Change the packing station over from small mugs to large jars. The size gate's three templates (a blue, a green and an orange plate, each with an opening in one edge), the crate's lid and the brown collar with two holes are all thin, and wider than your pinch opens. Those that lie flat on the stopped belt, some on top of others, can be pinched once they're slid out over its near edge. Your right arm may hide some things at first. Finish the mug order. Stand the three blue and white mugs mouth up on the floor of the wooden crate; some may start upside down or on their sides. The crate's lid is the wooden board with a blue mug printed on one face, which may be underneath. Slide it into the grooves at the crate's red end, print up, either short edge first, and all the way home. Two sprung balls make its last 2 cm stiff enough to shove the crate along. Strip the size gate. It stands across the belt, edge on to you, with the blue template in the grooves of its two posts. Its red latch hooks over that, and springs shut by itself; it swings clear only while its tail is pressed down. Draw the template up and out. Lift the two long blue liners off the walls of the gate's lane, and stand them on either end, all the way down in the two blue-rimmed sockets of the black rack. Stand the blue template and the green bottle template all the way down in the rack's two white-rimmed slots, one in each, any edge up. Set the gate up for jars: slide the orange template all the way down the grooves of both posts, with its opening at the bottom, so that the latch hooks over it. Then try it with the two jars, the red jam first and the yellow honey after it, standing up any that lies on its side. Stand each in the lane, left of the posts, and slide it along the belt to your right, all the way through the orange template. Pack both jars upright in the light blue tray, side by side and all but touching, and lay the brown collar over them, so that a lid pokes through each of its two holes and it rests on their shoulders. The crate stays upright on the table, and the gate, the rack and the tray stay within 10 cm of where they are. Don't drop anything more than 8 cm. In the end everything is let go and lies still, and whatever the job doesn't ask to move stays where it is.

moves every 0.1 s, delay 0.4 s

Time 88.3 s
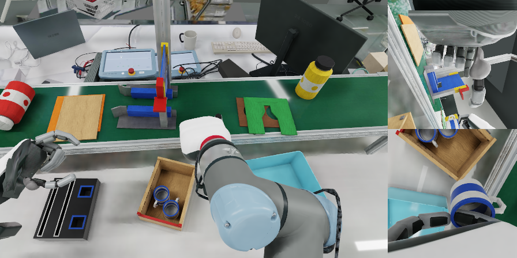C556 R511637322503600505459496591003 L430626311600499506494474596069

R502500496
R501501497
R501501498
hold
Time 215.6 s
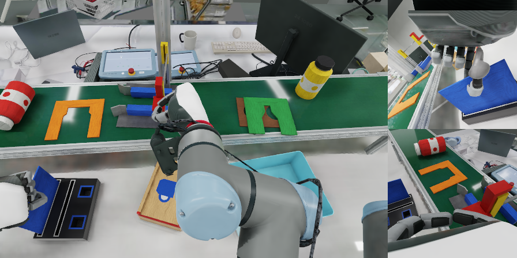C556 R482613342422549539544500590000 L388665301494587549600502507018

L501482491
L501482491
L500484492
L500488493
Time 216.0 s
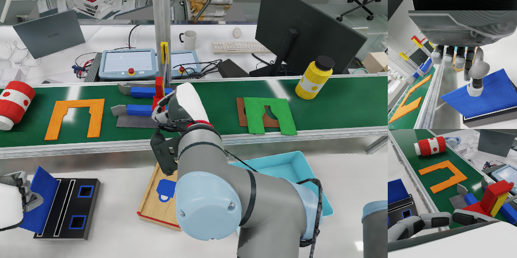C556 R482613342422549539544500590000 L388661299494587549600502507018

L500492495
L500495497
L500498498
hold
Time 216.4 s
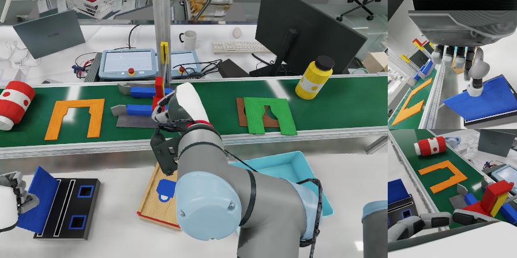C556 R482613342422549539544500590000 L389656297494587550600502507018

hold
hold
hold
hold
